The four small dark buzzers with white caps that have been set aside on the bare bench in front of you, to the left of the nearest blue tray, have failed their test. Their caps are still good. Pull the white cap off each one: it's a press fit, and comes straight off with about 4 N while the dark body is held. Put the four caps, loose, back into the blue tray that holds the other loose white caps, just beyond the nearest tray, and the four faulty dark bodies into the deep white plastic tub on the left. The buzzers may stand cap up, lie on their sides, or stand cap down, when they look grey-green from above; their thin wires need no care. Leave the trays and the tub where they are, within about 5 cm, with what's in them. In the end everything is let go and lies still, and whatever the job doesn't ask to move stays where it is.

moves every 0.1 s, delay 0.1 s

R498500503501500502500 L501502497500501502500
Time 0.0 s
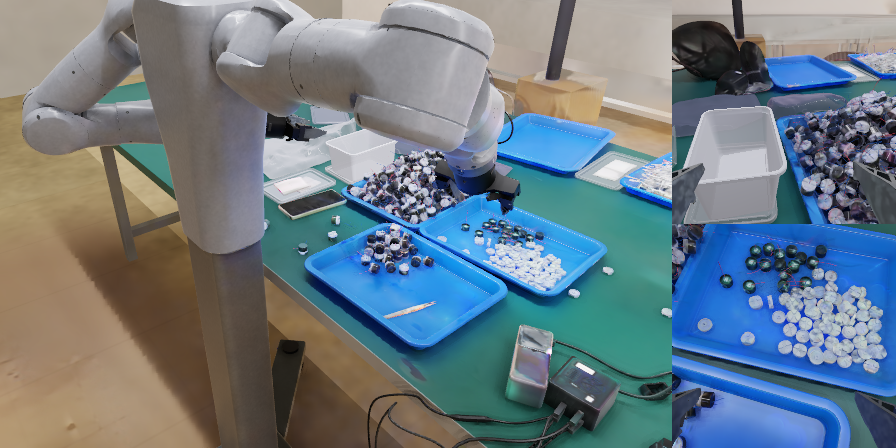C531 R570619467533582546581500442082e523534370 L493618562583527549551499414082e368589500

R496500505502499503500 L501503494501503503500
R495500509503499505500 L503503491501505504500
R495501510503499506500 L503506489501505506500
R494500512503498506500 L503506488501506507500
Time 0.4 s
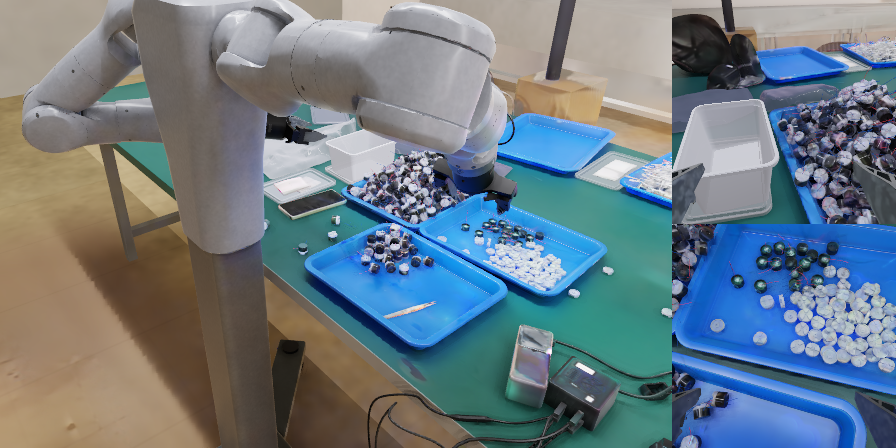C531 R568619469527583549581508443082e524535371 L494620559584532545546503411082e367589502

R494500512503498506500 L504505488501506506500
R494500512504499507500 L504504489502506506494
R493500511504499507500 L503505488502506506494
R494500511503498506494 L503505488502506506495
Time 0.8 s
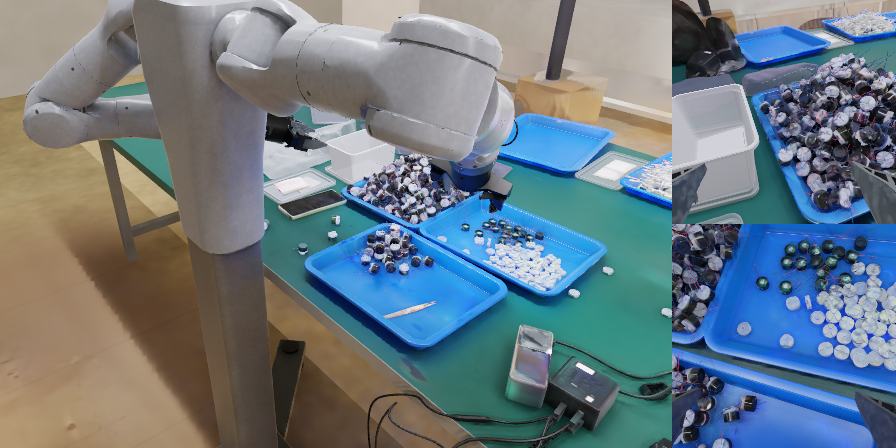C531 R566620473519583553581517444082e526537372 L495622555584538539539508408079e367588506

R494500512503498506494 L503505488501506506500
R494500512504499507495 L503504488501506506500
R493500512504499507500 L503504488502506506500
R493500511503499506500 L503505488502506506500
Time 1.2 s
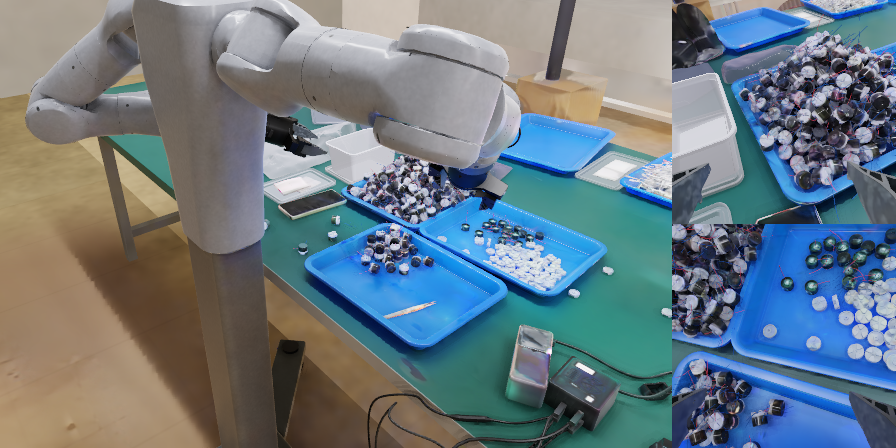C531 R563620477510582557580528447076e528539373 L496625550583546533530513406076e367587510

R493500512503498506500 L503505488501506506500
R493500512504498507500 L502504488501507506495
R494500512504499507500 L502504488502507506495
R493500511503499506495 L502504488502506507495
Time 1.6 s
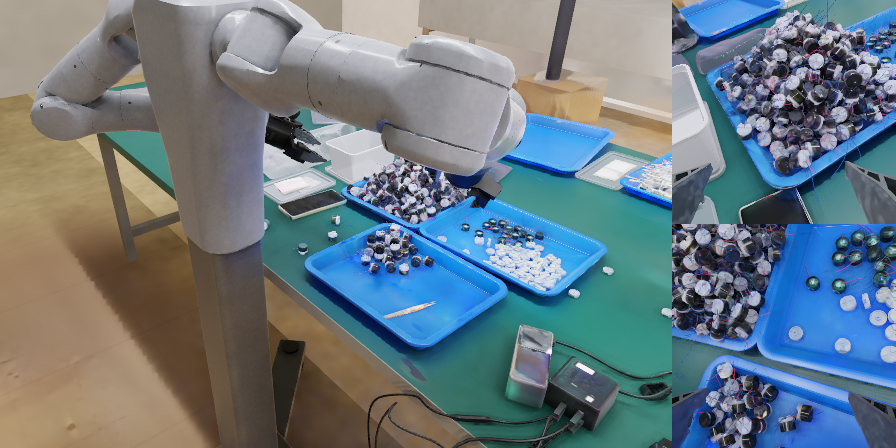C531 R560620481501579561578538450075e530542375 L496627545581553527521517404073e367588515

R492501511503498506495 L502504487501506507500
R493501511504498507500 L502503487501506506500
R493501511504499507500 L502504488502506506500
R492502511503499507500 L502504488502507506500
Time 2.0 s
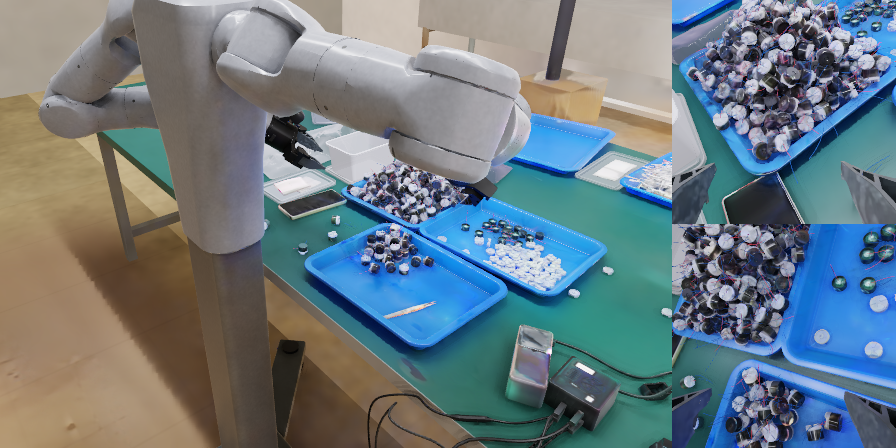C531 R557620486492575565575548454071e532545377 L496630540576562521509521403069e370589521

R491502511503498507500 L501504488501507506500
R492502511503498507495 L501504488501506506495
R492502510503499508495 L501503488502506506495
R492501511503499507500 L501503488502506505500
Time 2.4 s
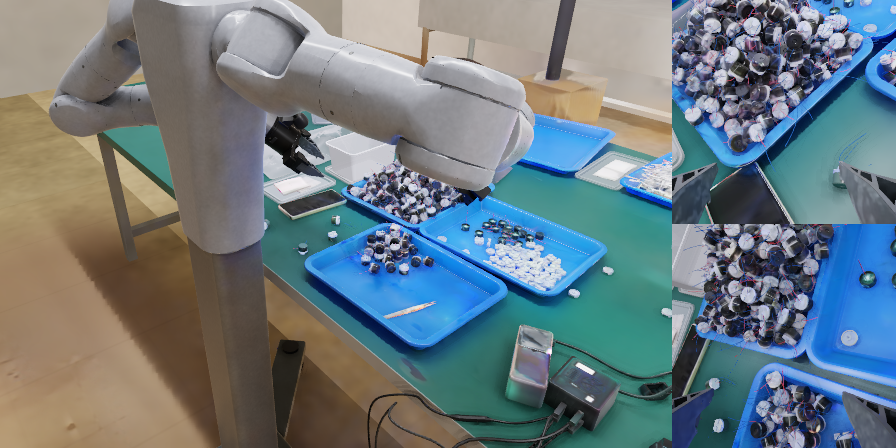C531 R554620490485572568571556457067e534547379 L496632535572568515500523403066e372589526

R492502510503498507500 L500503488501506505500
R491502511504498507500 L499504488501506506500
R492502511503499507500 L500504488502506506500
R492502511503499507495 L500504488502506506495
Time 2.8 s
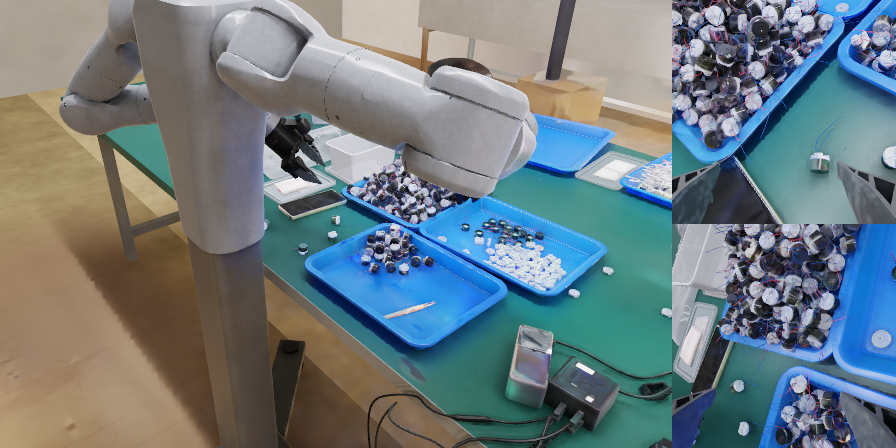C531 R551621495476566571565565462066e537551382 L496635530566574511488524404065e376590533

R492501511503498507495 L500503488501506506495e513493531
R491502510503498508500 L500503488501506505500e523477559
R492501511504499507500 L498504492504507506500e529473559
R492502510503499507500 L498503492504507506500
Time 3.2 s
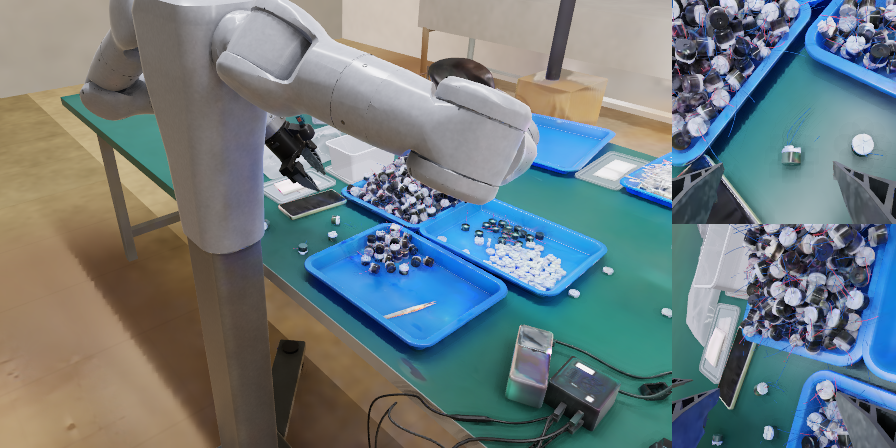C531 R549621498469560573560572466062e538554384 L495636524561579506480522404060e383586546

R492502511503499507500 L499502492503506506500
R491502511503498507495 L499503490503506506495e532483532
R491502511503498507495 L499503492503506506495
R492502511503499507495 L499503492503506506495
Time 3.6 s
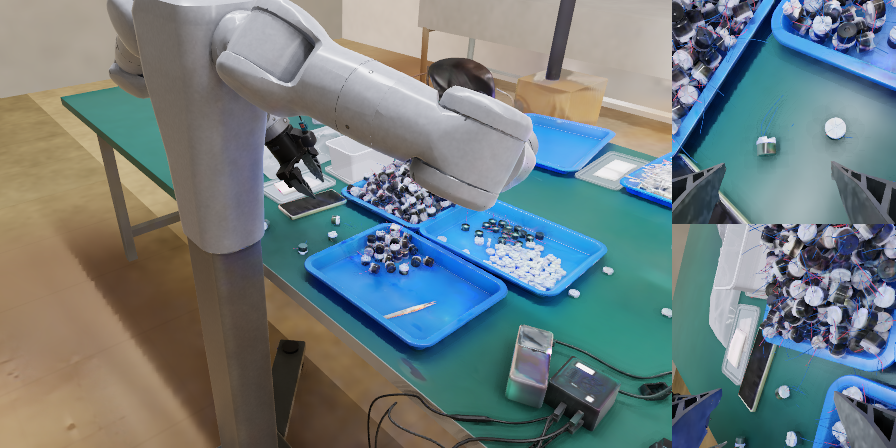C531 R546621502462554576553579470058e540558388 L493638519553585503470522407057e395579560

R492501510503499508500 L499503492503506505500
R491502510503498508500 L499502490502507505500
R492502511504498507500 L498503490502506506500e532486515
R491502511504498507500 L499502491503506505500
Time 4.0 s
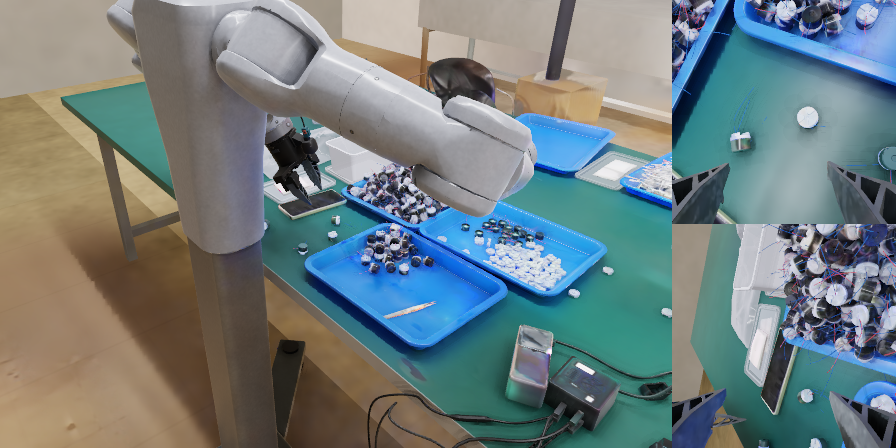C531 R543621507455545577545586476055e542562392 L491640514544590500460520411054e408574568

R491502510503499507500 L500502491502506505500
R491502510503499507495 L498504490501506506495
R491501510503498507495 L499503491502506506495
R492502511503498507500e506505514 L498503490503506506500e533488505
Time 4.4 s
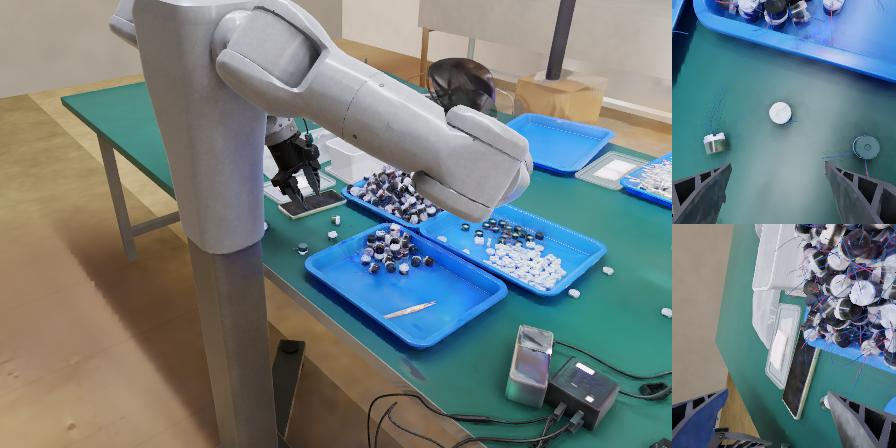C531 R540621511450536579536591481051e543566396 L490642510535593498451517415050e419571571

R492502511503498507500e506505514 L499503490503506505500
R494500512503499506500 L498503490502506505500
R493499512503499507500 L497504489501506506500e530488501
R491501511503498507488 L498504490502506506488e532487500
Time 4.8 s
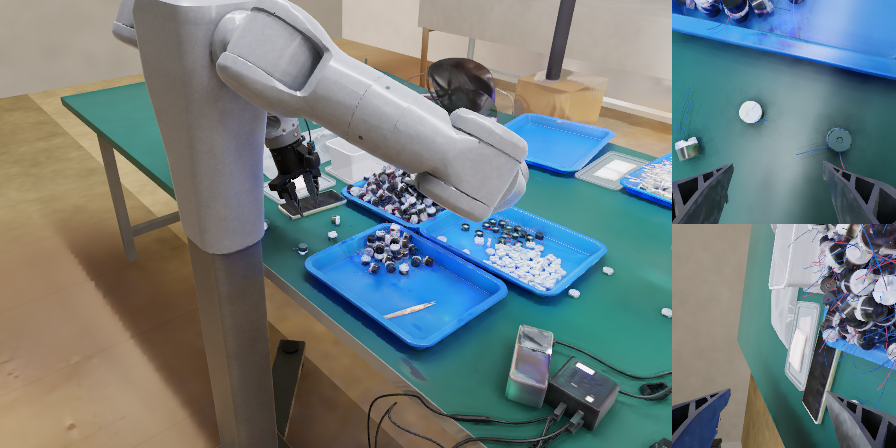C531 R537621515446528579528595486051e544569401 L488643505527596498443514419050e431568572

R491502510503498507488 L499503491502506505488
R491502510503498507494 L499503490502506505494
R492502509503499506500 L498503490502505505500e529487496
R494502507502499504500 L500502494501504503500e526483497
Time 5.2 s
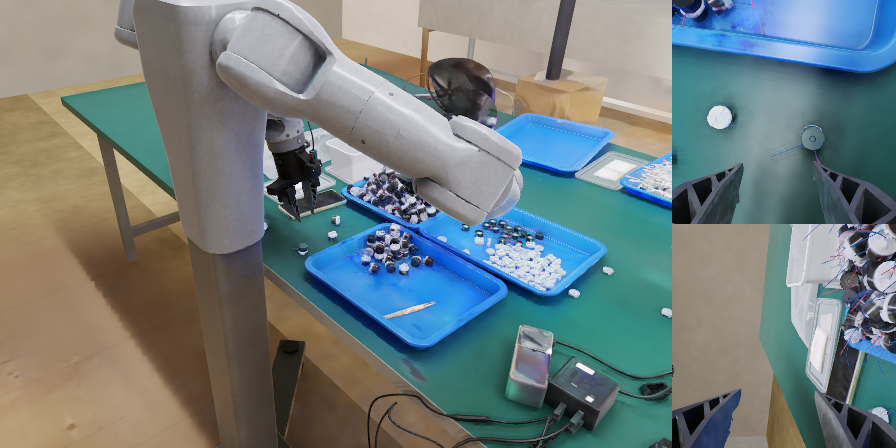C531 R535622519442519579519598490039e545572405 L487645500519598498436510424038e442564570

R495501506502499504500e504500510 L500502496501504503500
R495501507502499505500e504500512 L499503496502504504500
R496500507502499504500 L498504494501504504500e524485493
R497499505 L500502497501502502500e522480495
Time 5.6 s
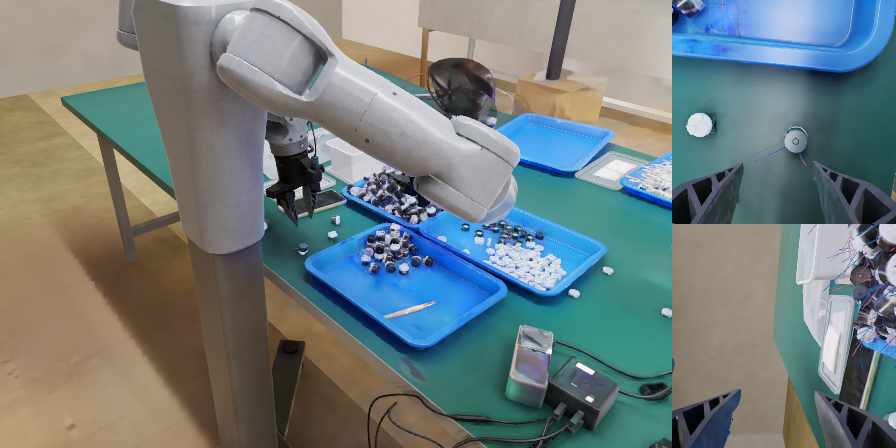C531 R533622522440513579513599493039e545573409 L486646497513599497431507428038e450560569

R496500504501499502500 L501502500502503502500
R496501505501499503500 L500504498501504503500
R495501505501499504500 L499505497501503503500e519485492
R495501504501499504500 L499505497501502503500e522480490
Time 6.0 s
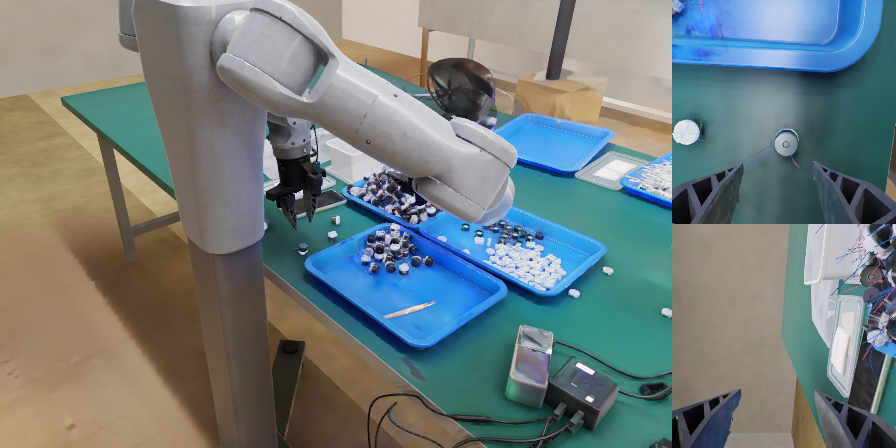C531 R532622523439510579510599495039e546575411 L485647496509600497428504430038e456555567

R496501503e503499508 L501503501502503502500
R497501503501499502500e504497508 L501503501501502502500
R498499504502499502500 L500504500501502502500e515485491
R498500505 L501504499501502502500e519480489
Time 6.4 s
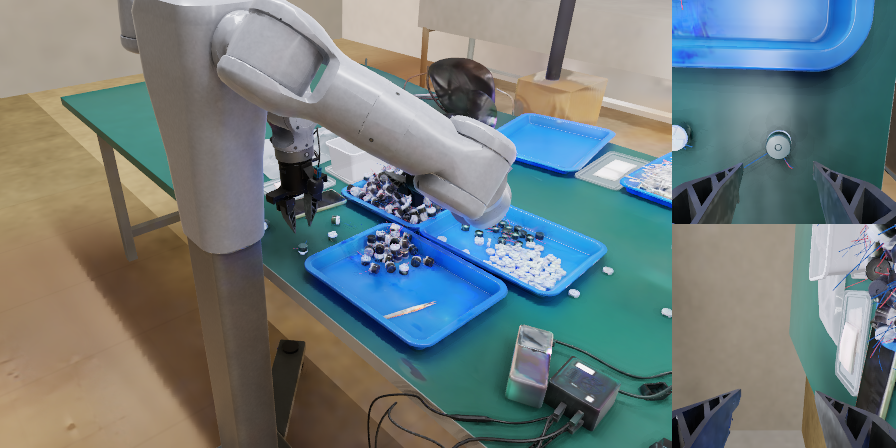C531 R531622524438507578507600496039e546575413 L485648495506600498426503432038e462551564

R497501504501500502500 L502503502502503502500
R497500504 L501504501501502502500
R497501504501500502500 L500504500501502502500e514485489
R498501503 L499504500e516480487
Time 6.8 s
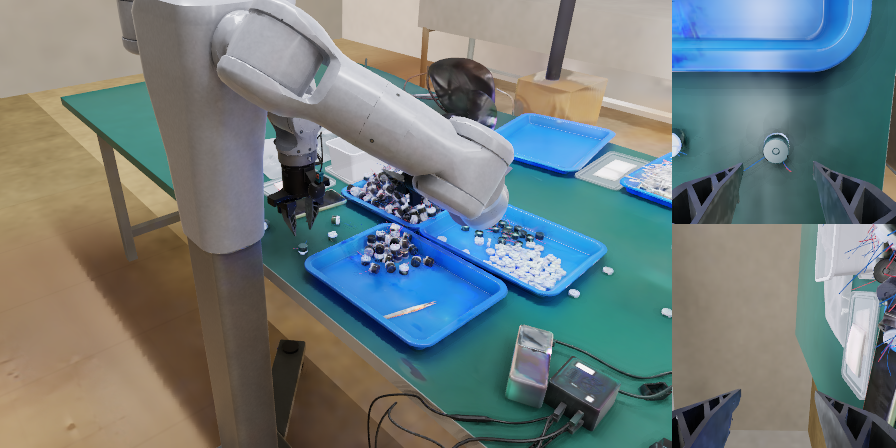C531 R530622526438504578504600498039e546576416 L485650494502600498424500435038e467545561

R497501503501499502500e503498508 L502503503502502501500
R497500503501499503500e503498509 L501504503
R498500504 L501504501e510488490
R498499504501500502500 L499504501500501501500e512485487
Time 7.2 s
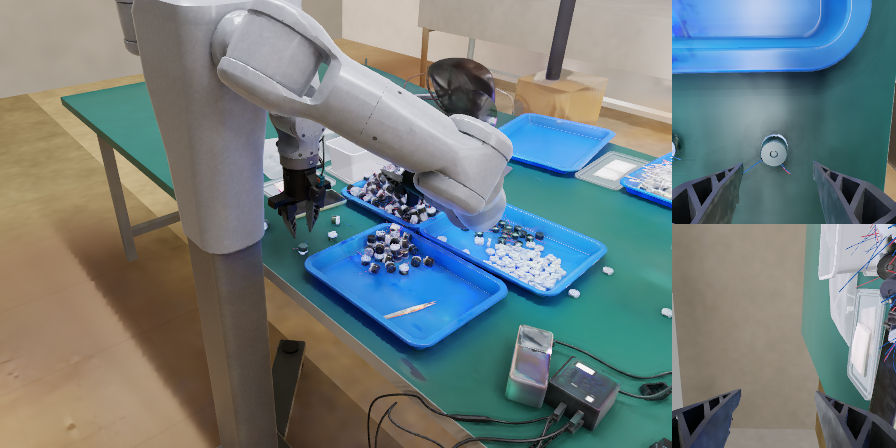C531 R529622527437502578501600499039e546576418 L485651494501600499423500436038e471541557

R498500502 L501502503
R498501501 L502501503
hold
hold
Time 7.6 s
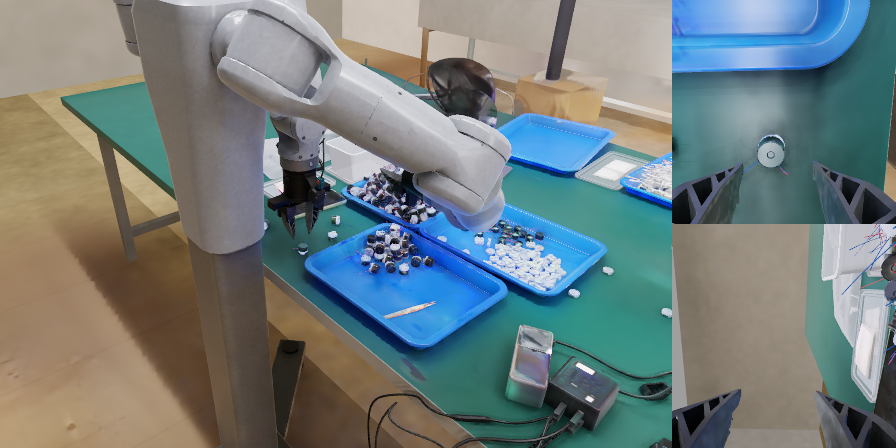C531 R529622527437500578500600500039e546576418 L485652495500600500423500437038e473539555

hold
L503506501
L504511501
L501510500
L500509499e508498491
L500509499e509496489
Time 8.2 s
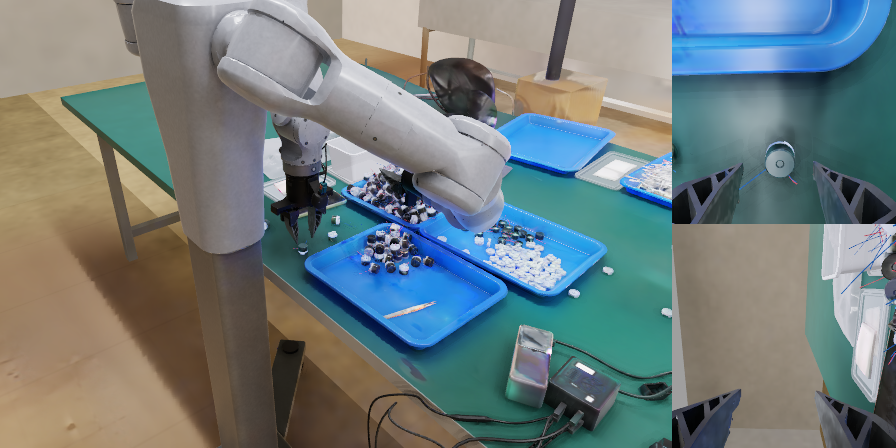C531 R529622527437500578500600500039e546576419 L486655495500600499423500437038e474540554

L501508502
L501507501
L500505500
L499505499
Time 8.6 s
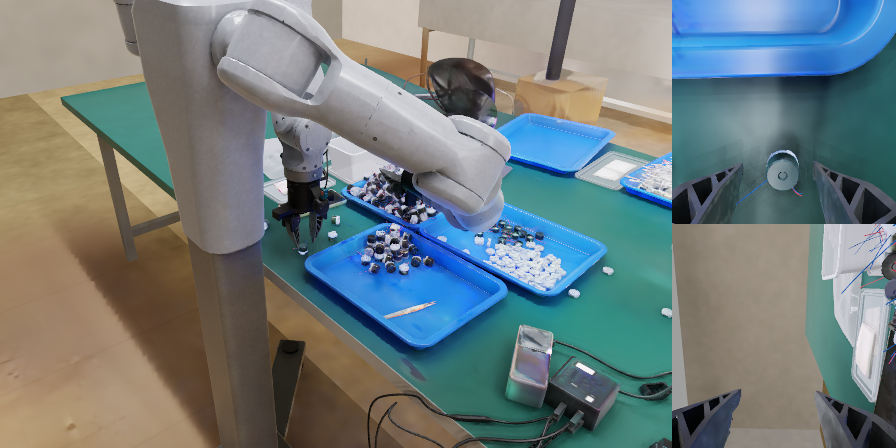C531 R529622527437500578500600500039e546576419 L487658496500600500423500437038e477540551

L499506499e504501495
L498504499500500501461e504500495
L499501501501500500461
L500500501500500500476
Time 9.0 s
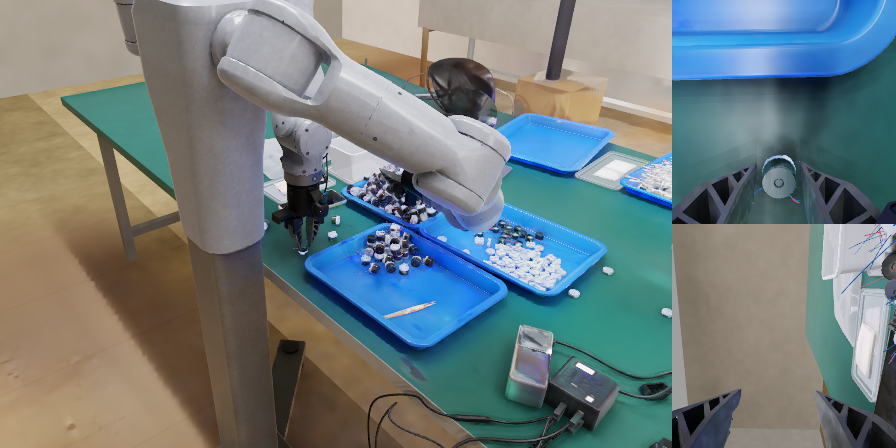C531 R529622527437500578500600500039e546576419 L487660496500600500423500436018e477540550

L499500500500500500482
L500500500500500500482
L499500500500500500482
hold
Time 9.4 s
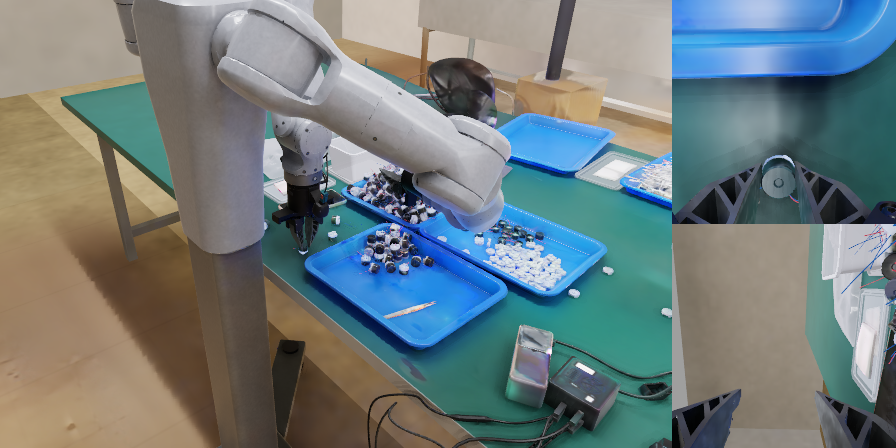C531 R529622527437500578500600500039e546576419 L486660496500600500423500436018e477540551

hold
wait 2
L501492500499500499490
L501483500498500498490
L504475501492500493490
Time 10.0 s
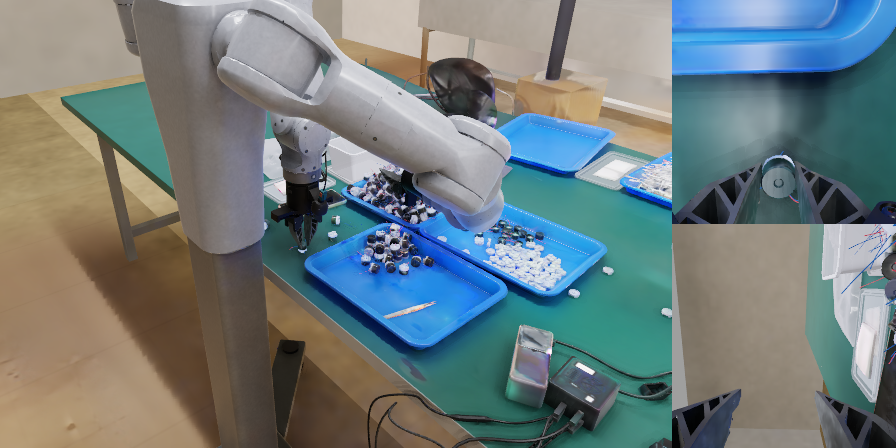C531 R529622527437500578500600500039e546576419 L486658496501600499423500437014e475538552

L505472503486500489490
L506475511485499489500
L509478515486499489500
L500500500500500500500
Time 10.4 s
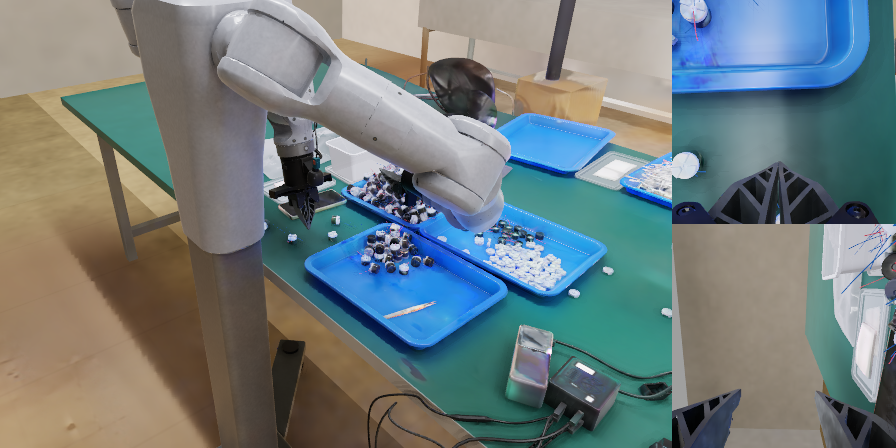C531 R529622527437500578500600500039e546576419 L490646498518596477422500438000e463531562

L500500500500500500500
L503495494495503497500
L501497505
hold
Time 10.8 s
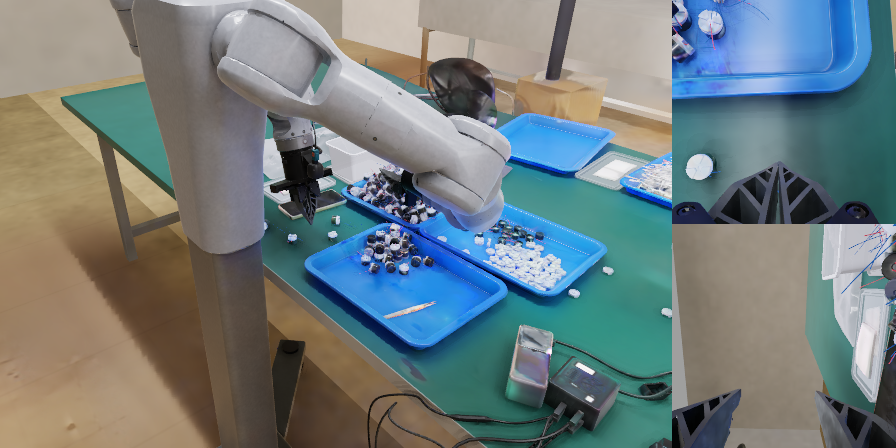C531 R529622527437500578500600500039e546576419 L490646498518596477422500438000e459529565

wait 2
R498501499500498497500 L498499502500500500514
R495502498501496495500 L497498505499500499505
R493502497501494493500 L495496508
R491503496501493491500 L493495510
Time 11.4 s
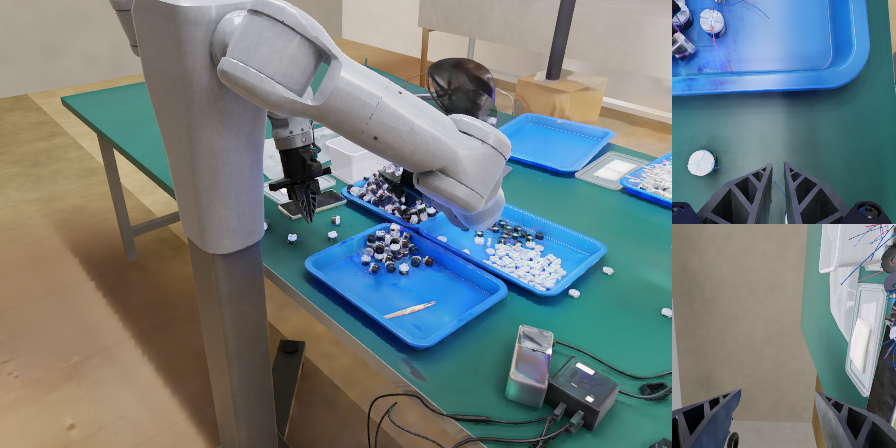C531 R527623527434503575505600500039e547576419 L489646499519595477421500438003e457528566

R491502496501492491500 L494495511499499499506
R490502497501492491500 L494495511498499499506
R490503497501492491500 L494495511498500499506
R489502496501492491500 L494495511499500499505
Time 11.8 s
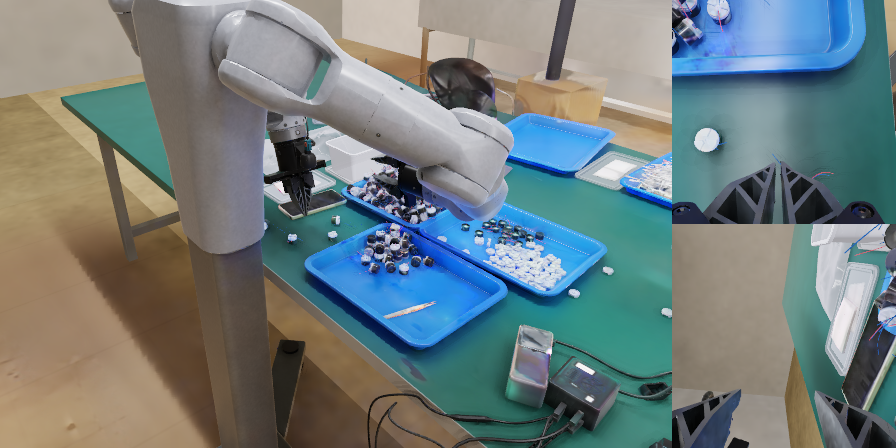C531 R523626524427512568518598502039e548574421 L487644503520595475422500438003e451525568

R489502497501493491500e506489505 L494495512499499499505
R490503497501493491500e506488506 L495495512e479496507
R491504496500492490500 L496495512499499499500e479496506
R490502496501492490500 L496495512498499498500
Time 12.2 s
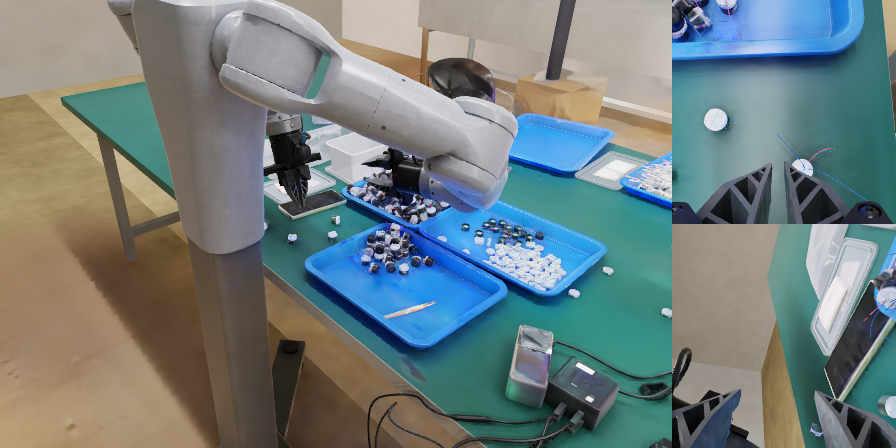C531 R518628522422522558532595506039e550570423 L484641508521594473422500438006e443523570

R490502496501492490500 L496495512
R490503496501492491500 L496496513
R491504496501492491500 L497496512499500499500
R490504497501492490500 L498495513
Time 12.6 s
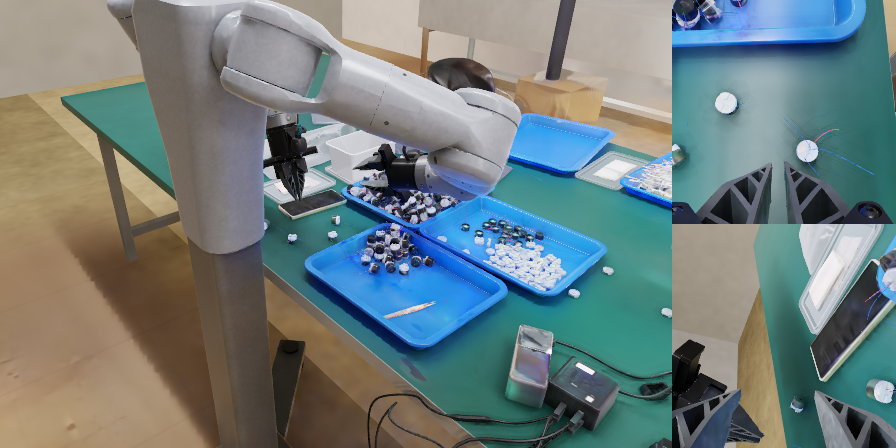C531 R514630520419532550543590512039e551568424 L483639512523593471422500438006e436520571

R490503497501493490500 L498495514499499499506
R489502496501493491500 L499496514498499498506
R490503495501492491500 L499497514498499498505
R491504496501492490500 L500496515
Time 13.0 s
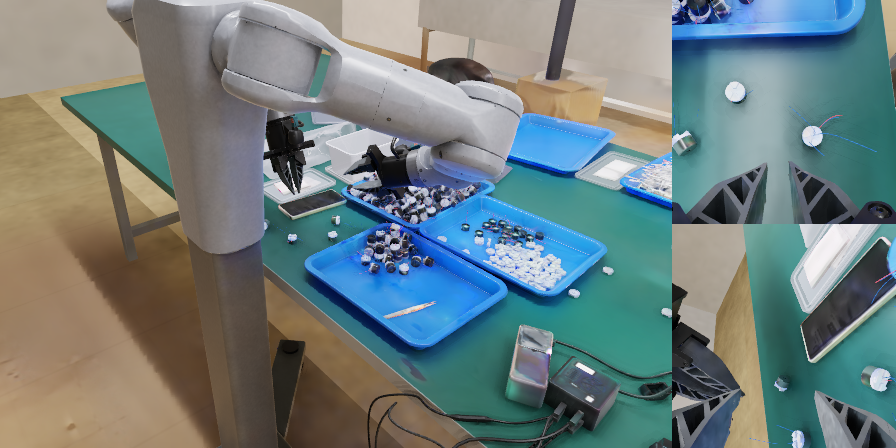C531 R510631519419541542552584517039e552566425 L482638516524592469422500438012e431518572

R490504497501492490500 L500496515
R489503496501492491500 L501496515499500499500
R490503496500492491500 L501497514e483501501
R490503495500492490500 L501497515499499498500e483501501
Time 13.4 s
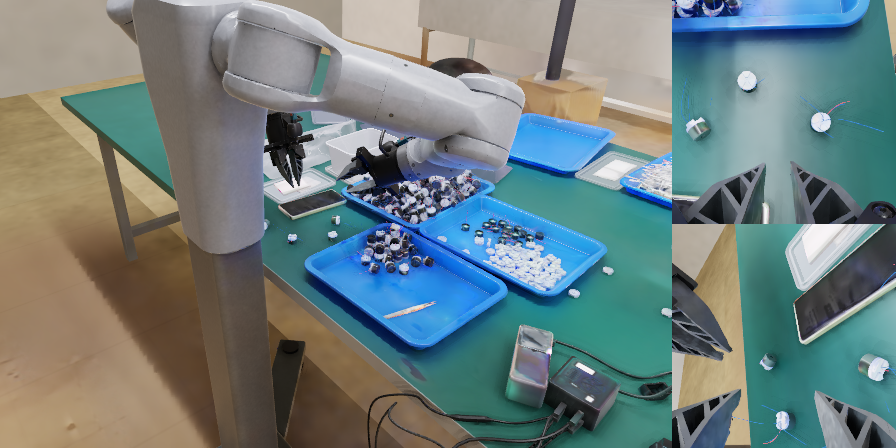C531 R506634516422553533561575525039e552564427 L481636522525591467421499438013e425516571

R490503496501492490500 L502496514499499498505
R490503496501492491500 L501497515499499499505
R490504496501493491500 L502497515
R490504495501493491500 L502497515499499499500
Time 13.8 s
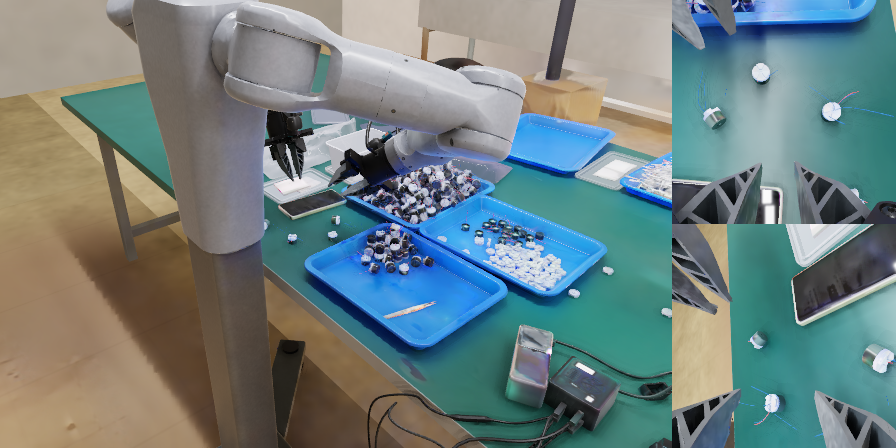C531 R502636515427563526568566533039e553561429 L481635527527590465422499438018e420516571

R489504495500492491500e503488509 L502497515
R490503496500492490500e503487511 L502497515499499498500
R490502496501491490500 L502497515499500498510
R490503495501491490500 L501497515499500499510
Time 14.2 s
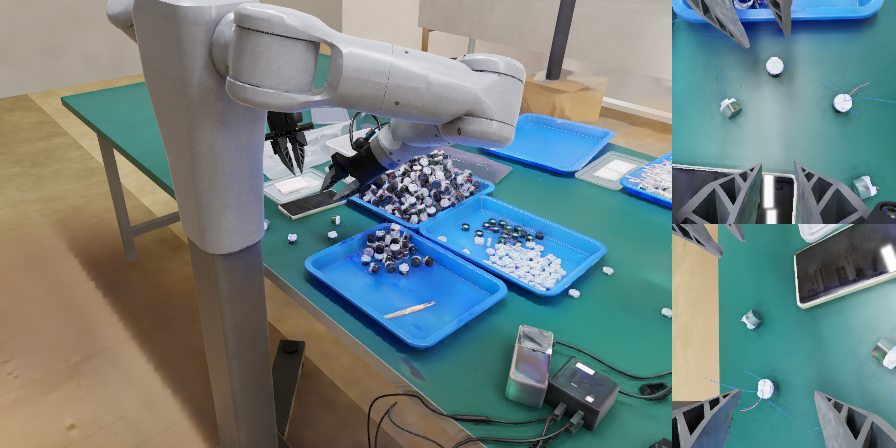C531 R498638513433572518572556541039e554558432 L482633532529589463422500438022e417515571

R490504496501492490500 L502497515500499499505
R490503496501492491500 L502497515500499499500
R490504495501492491500 L501497514499500499500
R490504496501492490500e501487516 L501497515499500499500e490504500
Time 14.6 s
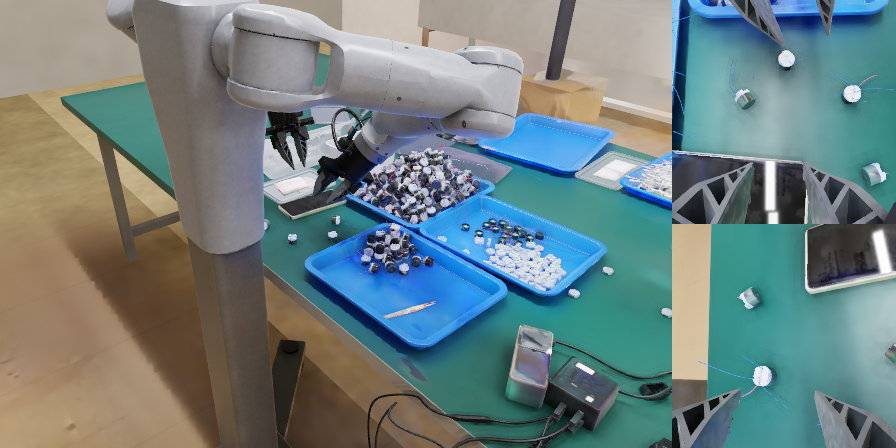C531 R495639511441580513574547549039e554556435 L482632537530588463422500437027e414515570

R489503496501492490500e501484518 L501497515499499499500e490504500
R491503496501491490500 L503496514
R490503495501491491500 L502497514499499498500
R490504496501492491500 L501497514
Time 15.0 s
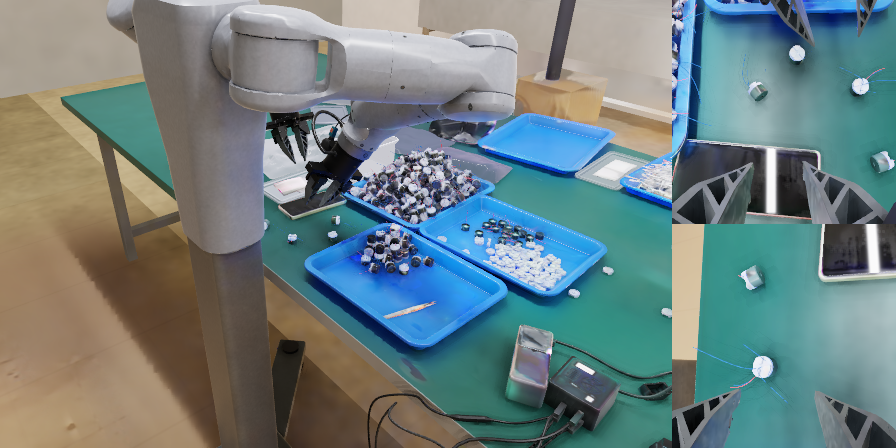C531 R491641509451587507573536557039e554552441 L483630542531587461422500437027e411516570

R490504495501492490500e497486522 L500498515499500499500
R490504495501492490500e496482525 L502497515
R491502496501491490500 L502497515499499499510
R490503496500491490500 L501497514499499499510
